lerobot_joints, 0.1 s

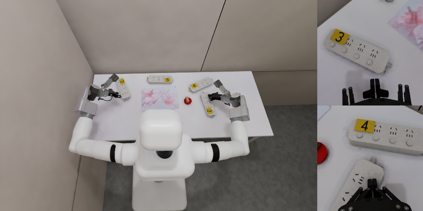R joints 22 53 -18 -68 19 24 55, 528 -384 52, 54 45 -71, 64 -76 0, 0. L joints -28 59 24 -85 -18 44 -53, 514 329 107, 45 -36 -82, -64 -77 -1, 0. Camera -179 31 1250, 46 -1 -89, -1 -100 1
{"right_j1.pos": 22.0, "right_j2.pos": 53.4, "right_j3.pos": -18.0, "right_j4.pos": -68.3, "right_j5.pos": 19.4, "right_j6.pos": 24.1, "right_j7.pos": 55.1, "right_grip.pos": 0, "left_j1.pos": -28.3, "left_j2.pos": 58.9, "left_j3.pos": 24.2, "left_j4.pos": -85.2, "left_j5.pos": -17.8, "left_j6.pos": 44.0, "left_j7.pos": -53.0, "left_grip.pos": 0}

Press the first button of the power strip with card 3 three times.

{"right_j1.pos": 20.8, "right_j2.pos": 54.1, "right_j3.pos": -15.8, "right_j4.pos": -72.5, "right_j5.pos": 21.1, "right_j6.pos": 29.4, "right_j7.pos": 52.2, "right_grip.pos": 0, "left_j1.pos": -33.3, "left_j2.pos": 53.7, "left_j3.pos": 28.0, "left_j4.pos": -79.8, "left_j5.pos": -14.3, "left_j6.pos": 43.4, "left_j7.pos": -53.1, "left_grip.pos": 0}
